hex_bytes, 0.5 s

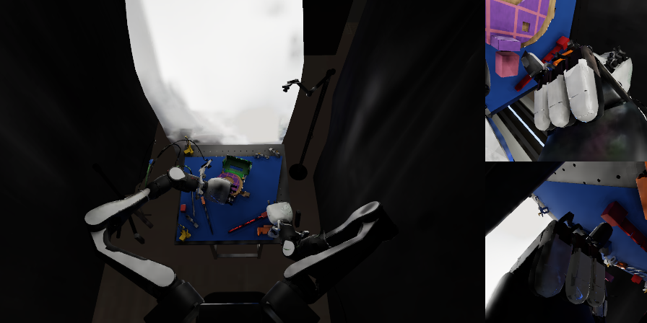R 119 1148 418, -62 78 9, -1 11 -99, 47, tips 46 111 68, 49 38 74, 27 75 4, 40 74 -11, 54 71 -26. L -90 1098 530, -2 100 -6, 94 -1 -34, 38, tips 29 -107 73, 29 -46 75, 13 -73 13, 26 -76 -3, 41 -77 -15. Camera 1206, 0 85 53, 100 0 0

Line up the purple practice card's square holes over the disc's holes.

8EE8C48107DB7D07D67268008008008008008008008008008008008008008008008008008008008008008C3800800800800800800800800800800800800800800800
